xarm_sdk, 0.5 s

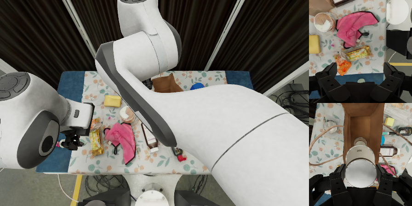R 515 38 337, -1 2 -100, -94 -34 1, 54. L 325 247 298, -2 0 -100, -100 0 2, 85. Camera 198 -21 880, 39 3 -92, 4 -100 -1
right.set_servo_cartesian([515.2, 38.1, 336.8, 179.6, 1.1, -70.0])
right.set_gripper_position(541)
left.set_servo_cartesian([324.9, 247.0, 297.9, 179.0, 0.1, -90.2])
left.set_gripper_position(849)

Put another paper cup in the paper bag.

right.set_servo_cartesian([512.5, 34.7, 340.3, 179.8, -0.4, -70.6])
